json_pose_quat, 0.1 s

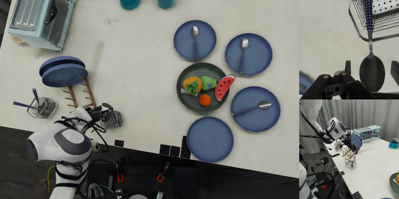R 485 110 158, 40 -29 -87, 18 95 -24, 60. Camera 421 -205 926, 13 15 -98, -2 -99 -15
{"arm": {"position": [0.485, 0.110, 0.158], "rotation": [0.216, 0.061, 0.965, -0.138], "gripper": 0.060}}

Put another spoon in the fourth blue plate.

{"arm": {"position": [0.498, 0.108, 0.149], "rotation": [0.217, 0.061, 0.964, -0.143], "gripper": 0.052}}
